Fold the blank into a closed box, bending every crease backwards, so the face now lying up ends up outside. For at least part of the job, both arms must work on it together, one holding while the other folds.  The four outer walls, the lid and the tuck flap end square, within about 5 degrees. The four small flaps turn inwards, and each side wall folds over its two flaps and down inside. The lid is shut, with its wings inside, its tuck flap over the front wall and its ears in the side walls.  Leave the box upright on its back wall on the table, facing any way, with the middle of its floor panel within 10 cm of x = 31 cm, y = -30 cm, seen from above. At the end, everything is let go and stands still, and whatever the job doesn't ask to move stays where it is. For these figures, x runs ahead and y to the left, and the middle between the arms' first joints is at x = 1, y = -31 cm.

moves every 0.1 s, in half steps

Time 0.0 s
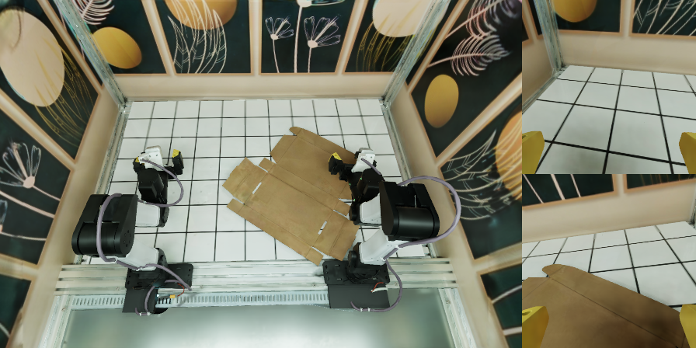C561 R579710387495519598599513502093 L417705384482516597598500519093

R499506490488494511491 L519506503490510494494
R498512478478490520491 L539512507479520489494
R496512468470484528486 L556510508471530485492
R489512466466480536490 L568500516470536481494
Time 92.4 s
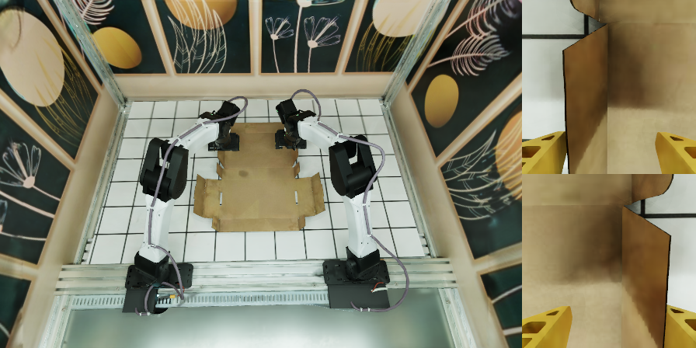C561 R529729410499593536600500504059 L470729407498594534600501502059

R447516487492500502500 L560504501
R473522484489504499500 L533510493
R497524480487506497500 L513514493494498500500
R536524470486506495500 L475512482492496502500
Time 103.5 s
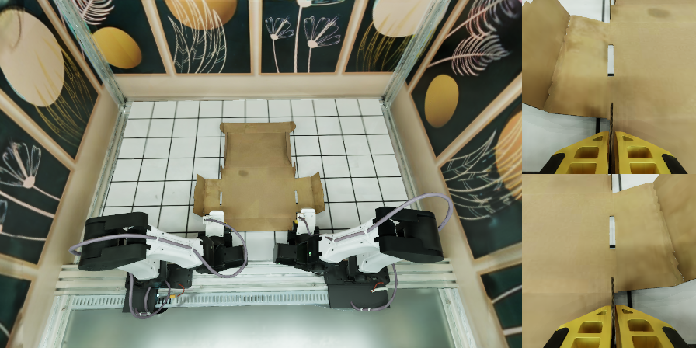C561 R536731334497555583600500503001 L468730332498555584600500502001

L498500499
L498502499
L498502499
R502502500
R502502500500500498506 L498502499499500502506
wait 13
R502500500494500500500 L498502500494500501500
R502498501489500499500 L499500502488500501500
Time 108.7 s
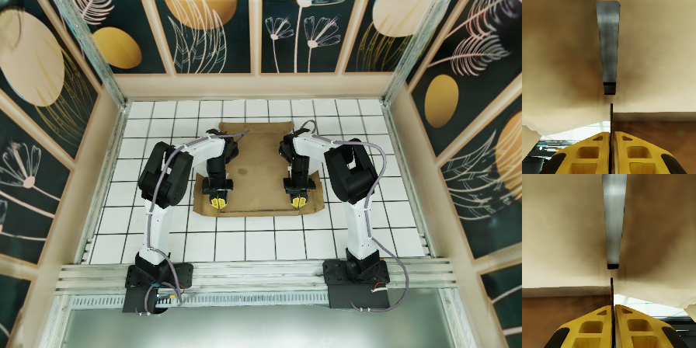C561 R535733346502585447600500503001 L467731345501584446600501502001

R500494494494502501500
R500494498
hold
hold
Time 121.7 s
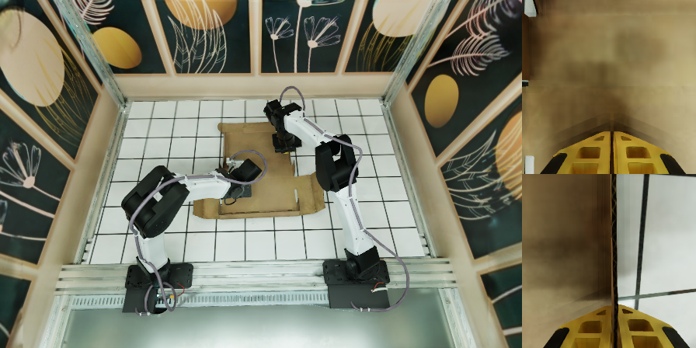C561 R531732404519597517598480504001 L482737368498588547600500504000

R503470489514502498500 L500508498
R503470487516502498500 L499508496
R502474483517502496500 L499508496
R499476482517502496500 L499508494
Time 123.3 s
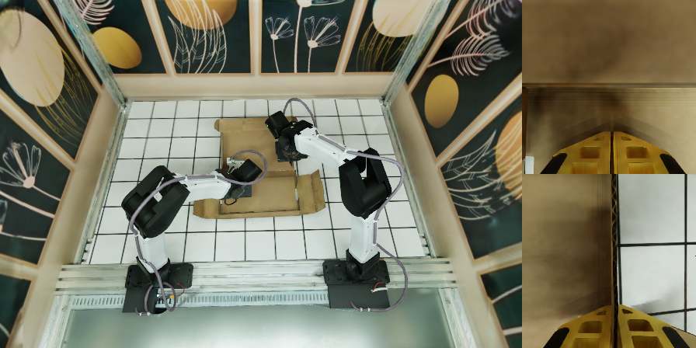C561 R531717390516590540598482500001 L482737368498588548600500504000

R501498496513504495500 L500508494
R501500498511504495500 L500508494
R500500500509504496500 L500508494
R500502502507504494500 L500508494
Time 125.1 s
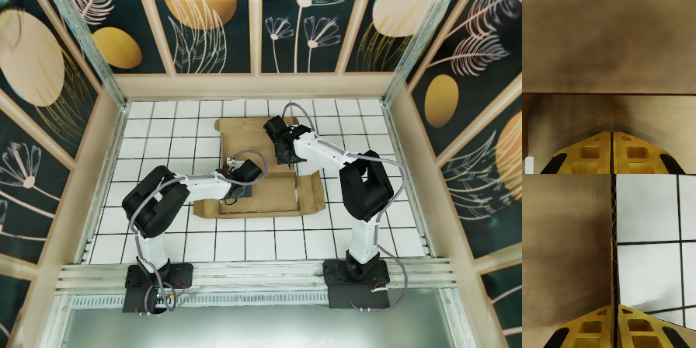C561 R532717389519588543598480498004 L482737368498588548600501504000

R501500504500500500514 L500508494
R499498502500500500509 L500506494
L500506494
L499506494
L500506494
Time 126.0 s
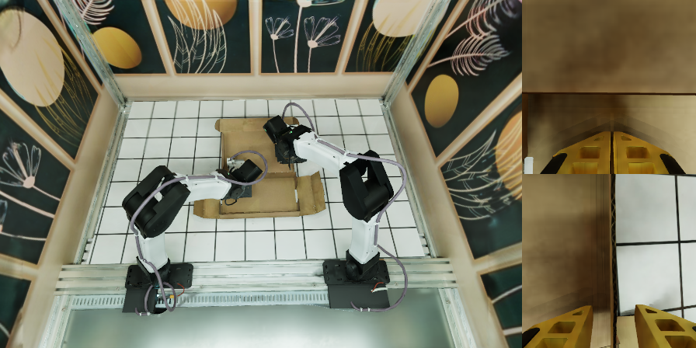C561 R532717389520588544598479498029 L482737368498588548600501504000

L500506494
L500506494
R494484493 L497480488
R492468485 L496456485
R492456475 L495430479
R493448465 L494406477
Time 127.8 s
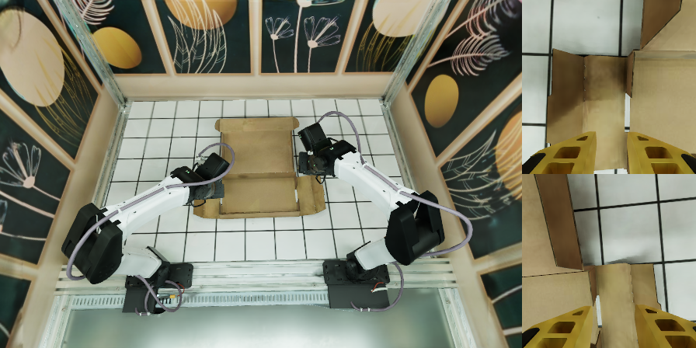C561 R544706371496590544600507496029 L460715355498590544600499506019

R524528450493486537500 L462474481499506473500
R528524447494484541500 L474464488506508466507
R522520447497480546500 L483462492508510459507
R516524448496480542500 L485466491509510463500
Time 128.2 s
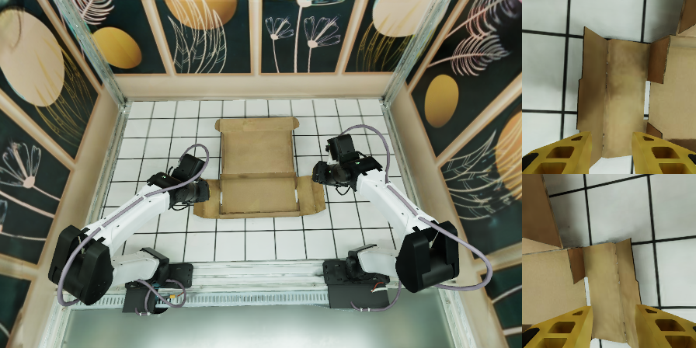C561 R554709363481588543597523494029 L451716352508591540599487510026

R512520449498480540500 L491462496511510464500
R501516456497478538500 L500460500514512465500
R501518454497478536500 L500460500514512467500
R500516459498480533500 L500460502515512471500
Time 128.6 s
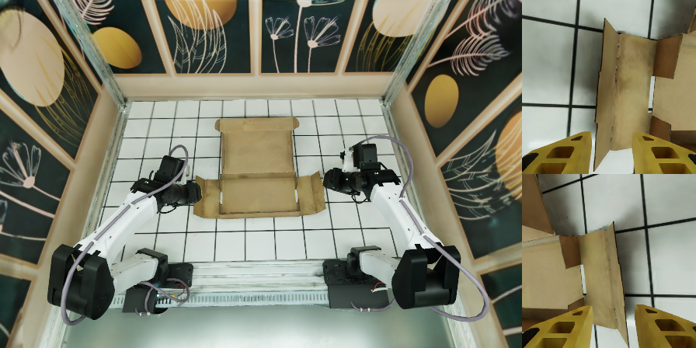C561 R560710358469584544593537495029 L447716350520590539596474511026

R490516459497478530500 L507458504516512475500
R481516466495480522500 L505460505516512475508
R476514471496482517500 L503460503517510477508
R475514473495484514500 L499460504517510477500
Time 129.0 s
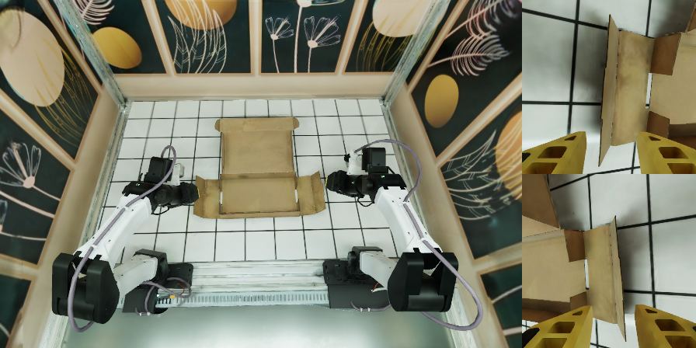C561 R561710357462582543591542499029 L445716349528588538593466511033

R479516474495486512500 L501458504517510477500
R481516476495488512500 L500460502517510477500
R481516476493490512500 L502462500515510480500
R485512481494492510500 L506462499516510483500
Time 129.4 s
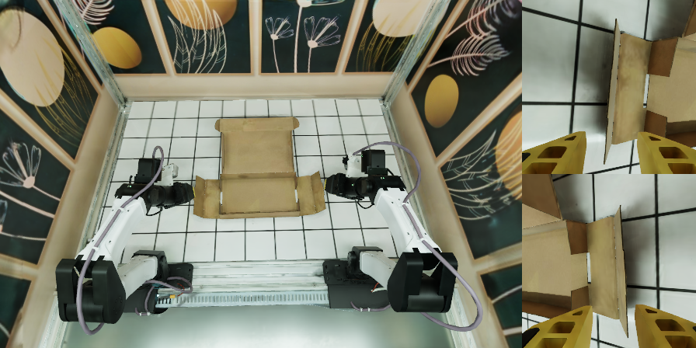C561 R559711355459581541589545501029 L442716349535585539590458511033

R489504488498494507500 L511462501515510488500
R492502494499496504500 L512464499514510490500
R497502497 L511466501515508492500
L509466502513508495500
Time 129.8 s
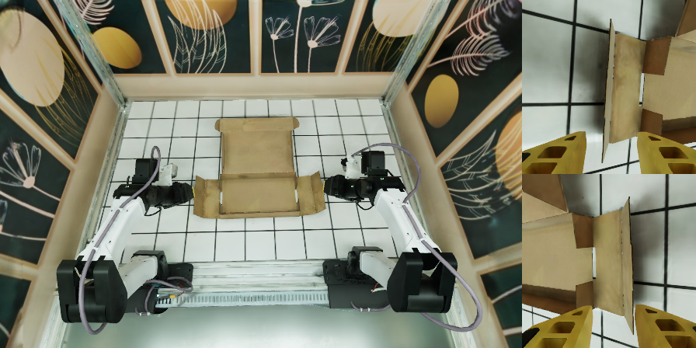C561 R558711354456580539588547503029 L443715349538584540589455509033

L509466502513506495500
L508470500511504495500
L504478501507502496500
L502488500
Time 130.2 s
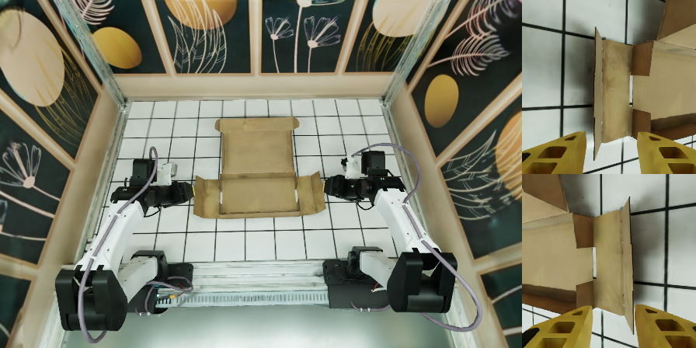C561 R558711354455580539588547503029 L444712349541580543588453504033

L500494500
L500496502
L499494504
L499494504
L499494504
L499494504
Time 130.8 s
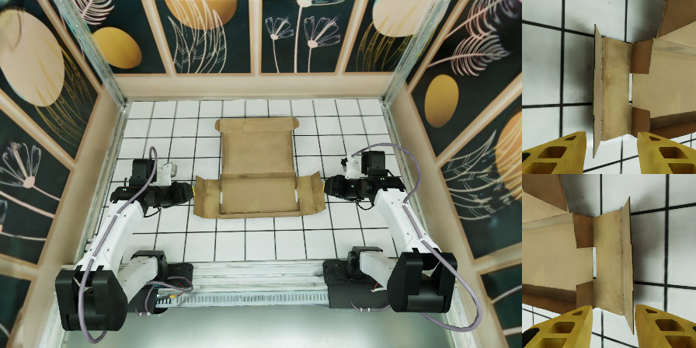C561 R558711354455580539588547503029 L444712349541581543588453504033

L499496504
hold
hold
hold
R478508512505502486500 L498508509500500498500
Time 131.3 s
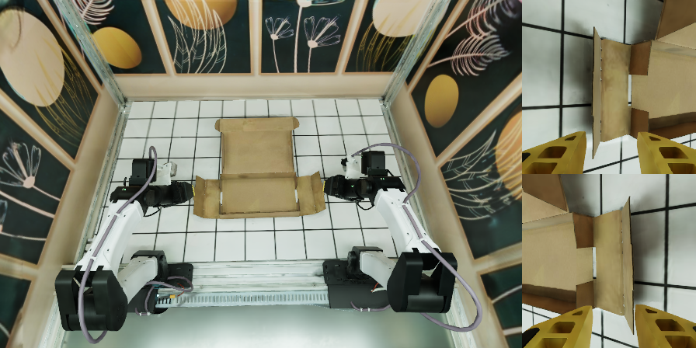C561 R558712354456581539588547503029 L444711349541580543588453504033

R456516522511504472500 L496516516500500494500
R439522534517506463500 L493522522501500489500
R443520552526514456500 L497526528503502487500
R453518568530524455500 L499528529505504486500
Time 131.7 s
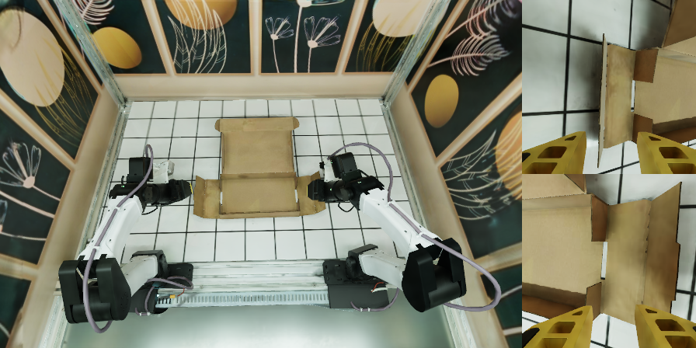C561 R546717353467587538595530513029 L442713352544579543586449507033

R455514574534526454500 L503530526507506486500
R454504578538528455500 L502534524506504484500
R446488586545526458500 L503536520504504484500
R460482587543524475500 L510538514503504489500
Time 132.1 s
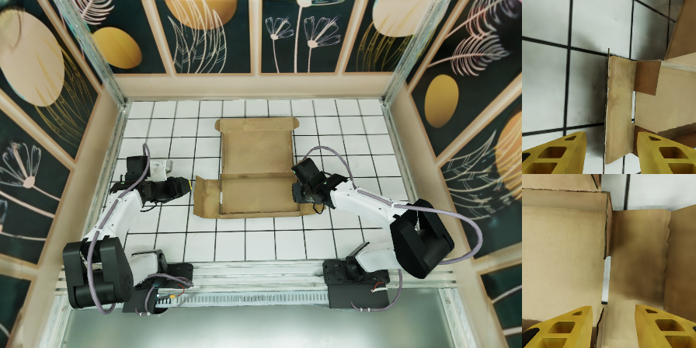C561 R537725357491589545599503513029 L441716356548576544582443507033

R481486579536522489500 L516538506504506493500
R499492568529520499500 L521538501503504495500
R499498560523514502500 L520540499
R497506552519512503500 L526544497
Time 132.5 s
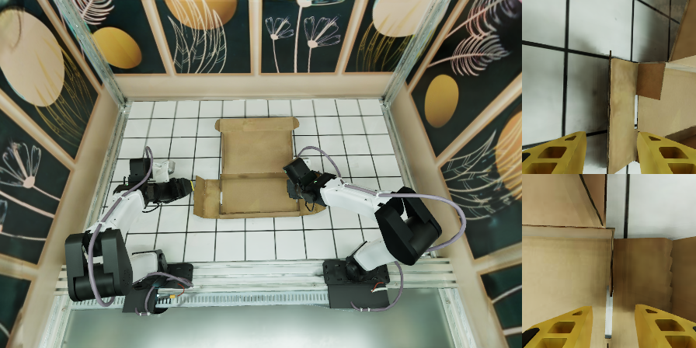C561 R536726364496585552600499509029 L442720357550574544581442505033

R497510546515510502500 L528548497
R497514538513508501495 L528550497500500498495
R500516533513508501495 L522546498500498500495
R499512529513506501500 L517542502500496500495
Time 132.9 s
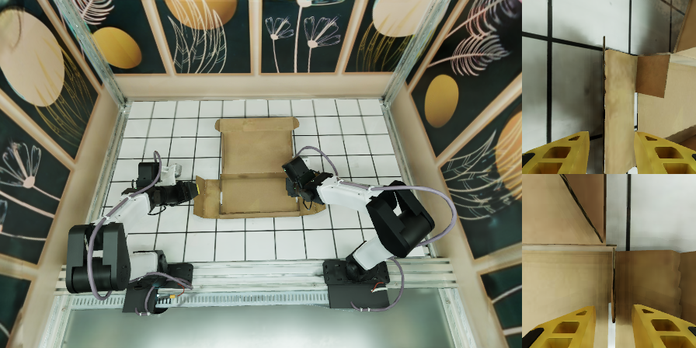C561 R535729367496585553600500507025 L447725357553573543580440503029

R502506524510506499500 L509534502
R502504524510506499495 L506532500500496502495
R502506522510504499495 L506534499
R502508522510504498500 L507538494
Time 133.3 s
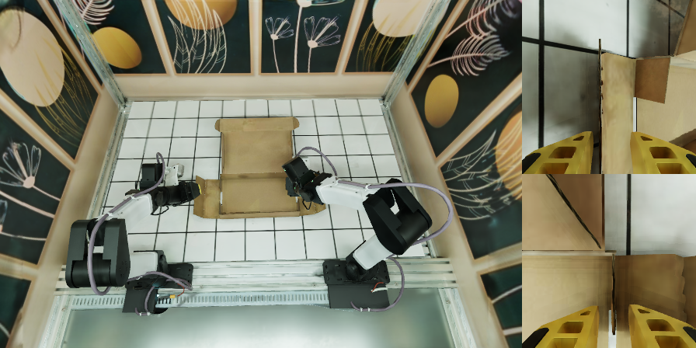C561 R535731368496584554600501506021 L448726358554572544580440502024

R502510522510504498500 L508540492497496505500
R502510522510504498500 L507536494497496505500
R503506520510504498495 L503532495497496505495
R503502518510504498495 L499528494497494505495
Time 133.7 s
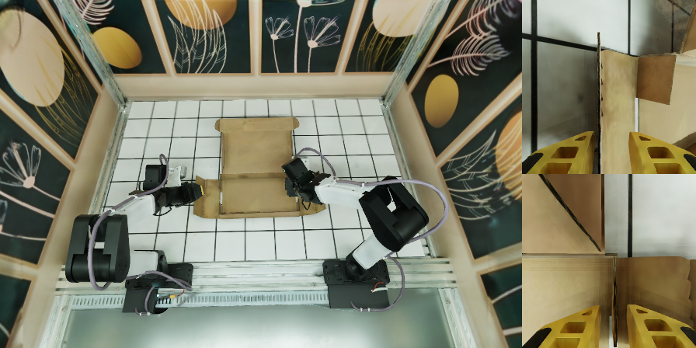C561 R535732369496584554600501506017 L449728358553572544580440502020

R502500516508504498492 L498526492497494505492
R504500515508504498493 L498526490497496505492
R504500515507504496494 L498524490497496505493
R504500515507502496495 L497524488497496503494
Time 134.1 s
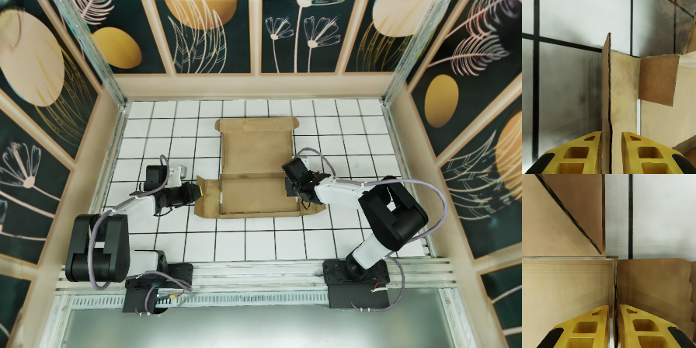C561 R535733369496584555600501506004 L449729358552573544580440503009

R503498514507502496495 L498520490497498503495
R503496512506502499500 L497512497499498502495
R502496510506502499500 L500506500
R501496506
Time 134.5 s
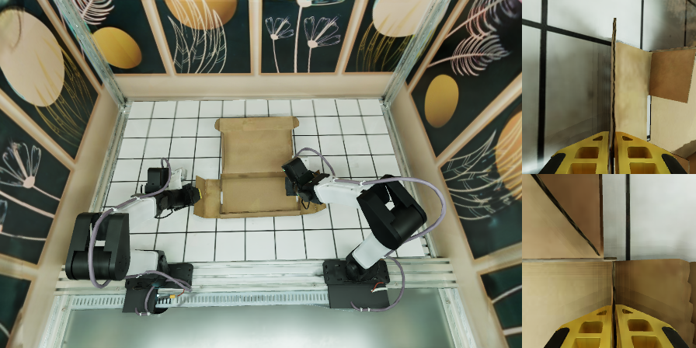C561 R535733370497583556600500505001 L449731357551574544581442504001

R501498504
hold
hold
hold
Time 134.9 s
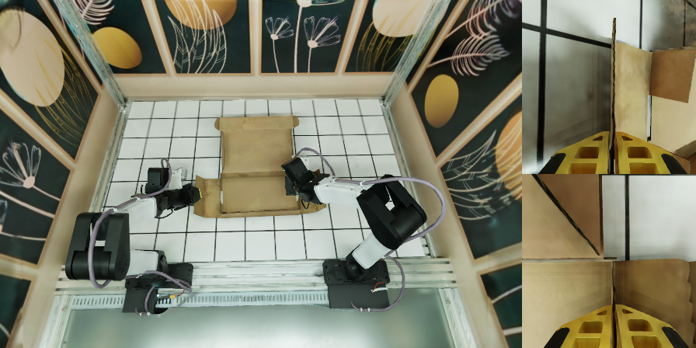C561 R535732371497582557600500505001 L449731357551574545581442504001

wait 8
R500498500494500500500
R500498502490500501500
R500496502485500500500
R499494502482500501500
R500494500477500500500
R501494498475500500500
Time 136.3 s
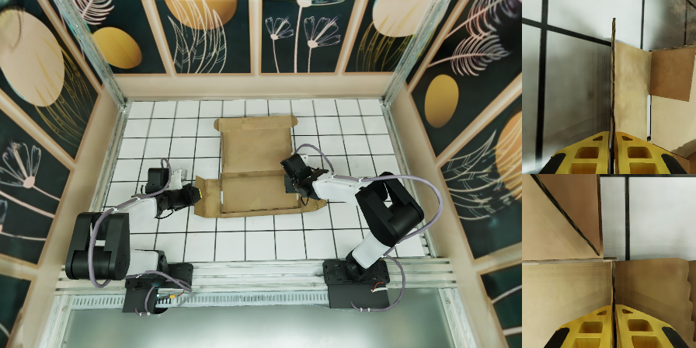C561 R535732372498584553600499505001 L449731357551574545581441506001

R501496496480500501500
R502498493484498502500
R502498493488498501500
R502498493490498501500
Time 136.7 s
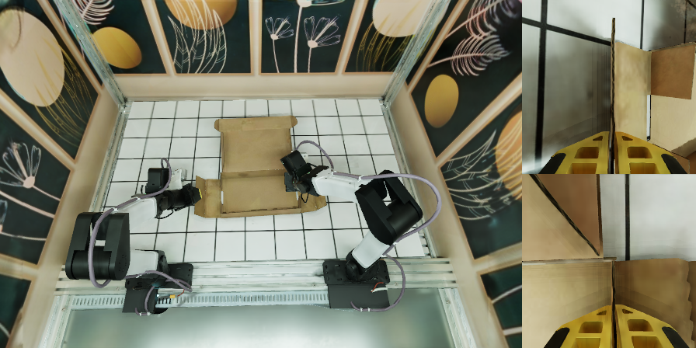C561 R535732372498586550600499505001 L449731357551574544581441505001

R500496494490498501500
R500498494492500502500
R501498496494500501500
hold
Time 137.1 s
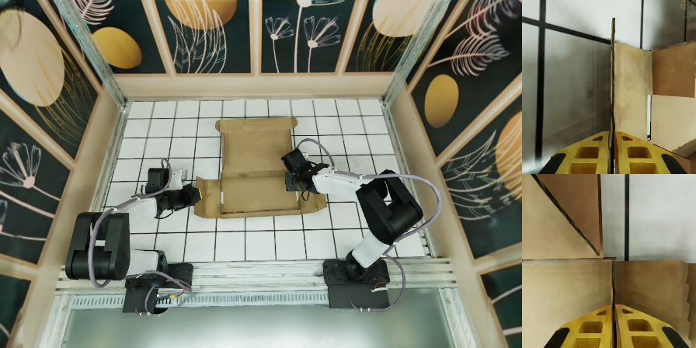C561 R535732371498588547600499505001 L449731357551574544581441505001

hold
hold
hold
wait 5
R499498502500500500519
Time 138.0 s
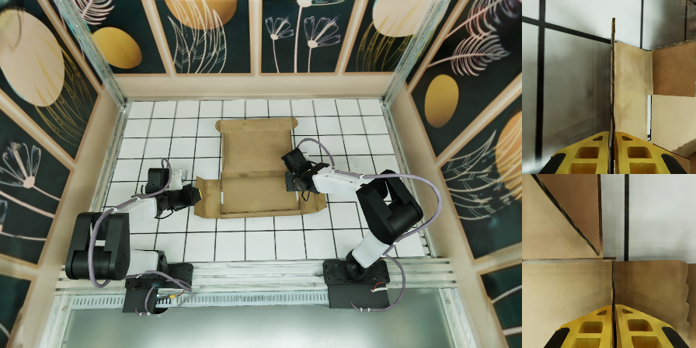C561 R536732371498589546600499505004 L449732357551574544581441504001

R499498502500500500519
R498498500500500500512
R495502497
R497502497
R497502497
R497478488
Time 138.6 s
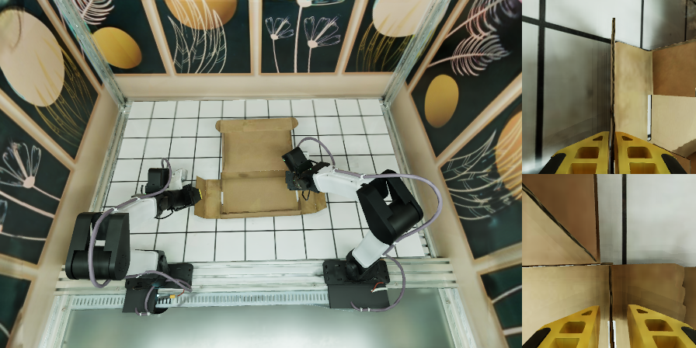C561 R536731372499589546600499504019 L449732356551574544581441504001

R499452480
R499428473
R496408470
R516424473504502515500
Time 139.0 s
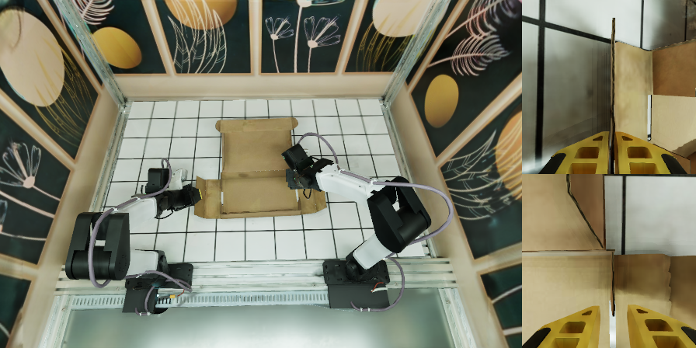C561 R535722369498589546600500506019 L449732356551574544581441504001

R536452472498502525500
R552478468492500533508
R554496461487496538508
R541502459488490540507
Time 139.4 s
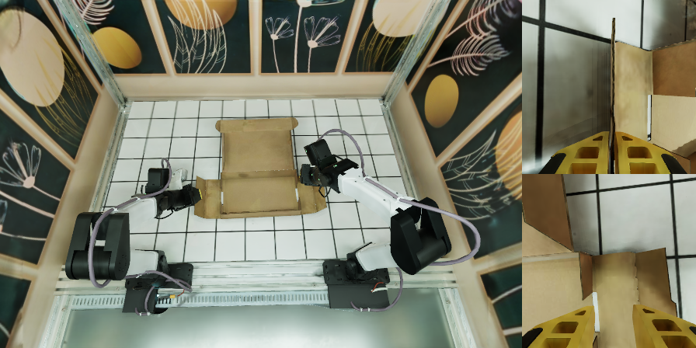C561 R546716368489587547599514498027 L449732356551574544581441504001

R528498458491486544500
R526500464493482545500
R525502469493480547500
R524506471495480547500
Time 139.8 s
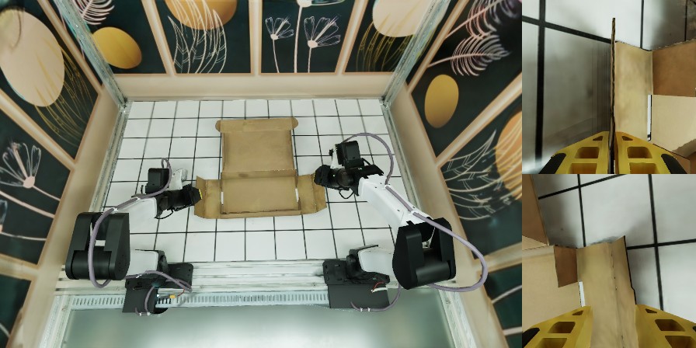C561 R556716366474586544595532495029 L449732356551574544581441504001

R520504472496478549500
R516502473498476550500
R516498473500476549500
R484524471500476539500
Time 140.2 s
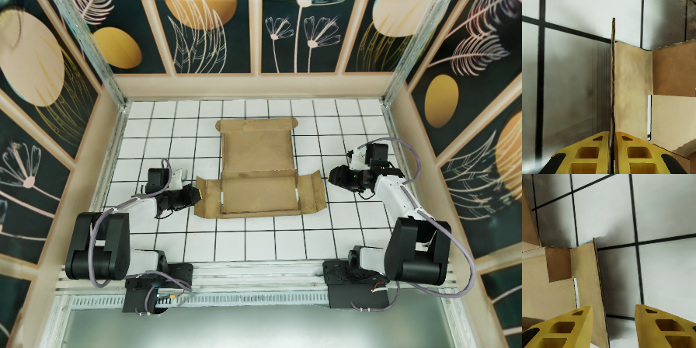C561 R566717365458580543587549494029 L449732356551574544581441504001

R454542473501478529500
R442536476503478520500
R448528489506484515500
R457520501509490512500
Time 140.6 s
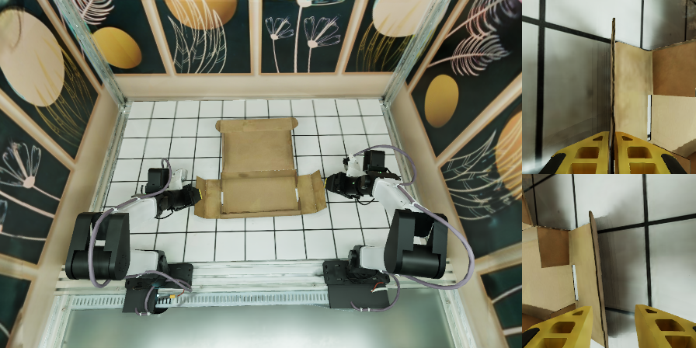C561 R561723362451579538585553498029 L449732356551574544581441504001

R459526500509492512500
R462528497505494513500
R467524500505496511500
R473512501505498511500
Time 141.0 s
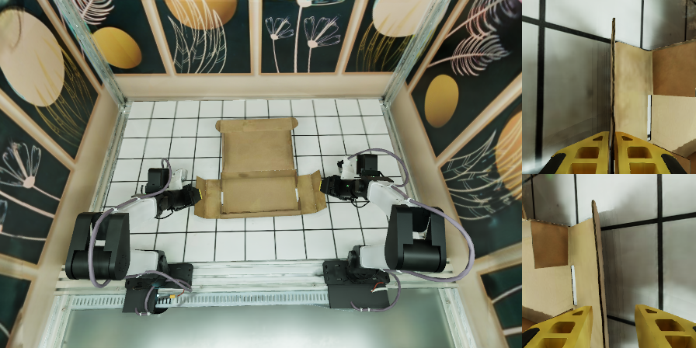C561 R558727362450578538584554500029 L449732356551574544581441504001

R475510498505498511495
R476512496504498509495
R474518494502496510500
R473520492502496508500
